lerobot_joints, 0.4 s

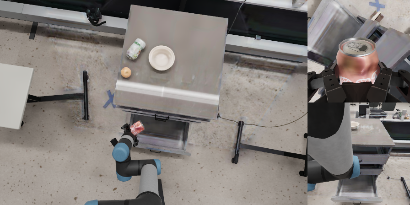R joints -172 -51 128 -188 -96 239, 514 178 -74, 36 -5 -93, 75 61 25, 62. Camera 534 51 1137, 14 1 -99, 10 -99 0
{"j1.pos": -172.4, "j2.pos": -50.6, "j3.pos": 128.3, "j4.pos": -188.2, "j5.pos": -96.0, "j6.pos": 239.4, "grip.pos": 73}

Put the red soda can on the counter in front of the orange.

{"j1.pos": -167.7, "j2.pos": -62.2, "j3.pos": 120.8, "j4.pos": -168.6, "j5.pos": -99.1, "j6.pos": 247.9, "grip.pos": 73}
